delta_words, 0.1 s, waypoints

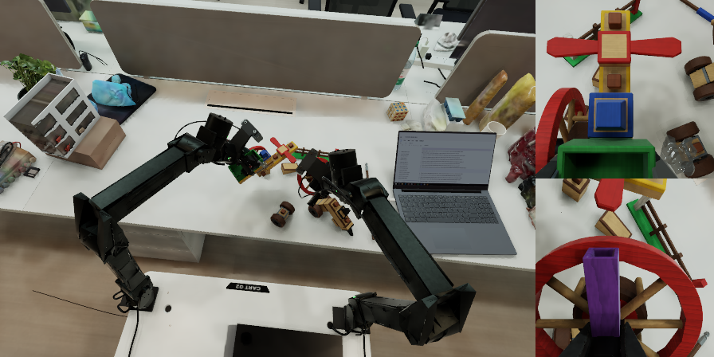R 166 703 437, -20 75 63, 61 -41 68, 20. L -24 690 493, 65 68 35, 55 -11 -83, 52. Camera 888, 2 85 52, 100 -2 0

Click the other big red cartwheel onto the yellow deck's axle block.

R left 45 up 17 away 2 tipaway 8 cw 11 tipleft 25 close 20 L right 1 tipaway 0 close 41
